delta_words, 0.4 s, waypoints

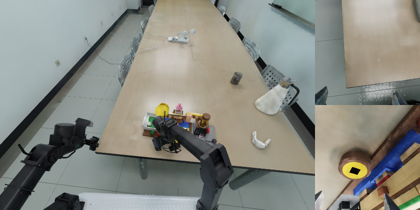R 105 737 397, 28 91 30, -34 -20 92, 63. L -315 616 339, 16 73 67, 97 2 -26, 67. Camera 820, 1 74 67, 100 -2 0

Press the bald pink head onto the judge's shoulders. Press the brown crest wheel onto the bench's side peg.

R right 2 down 9 near 1 tipnear 1 open 1 L right 2 down 1 tipright 1 open 1
